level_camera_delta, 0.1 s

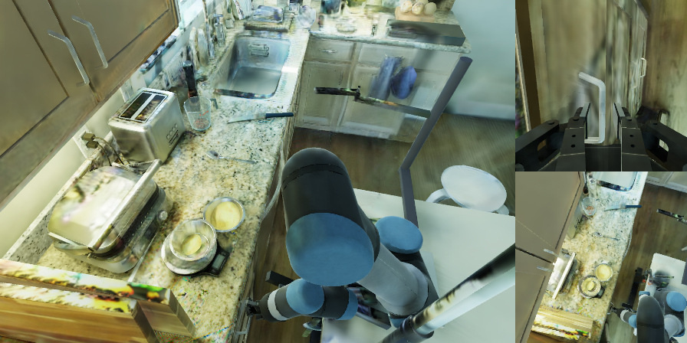R -7 953 259, -43 90 10, 88 44 -20, 25. Camera 873, 0 75 66, 100 0 0

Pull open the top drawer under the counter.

R488524498501500508489
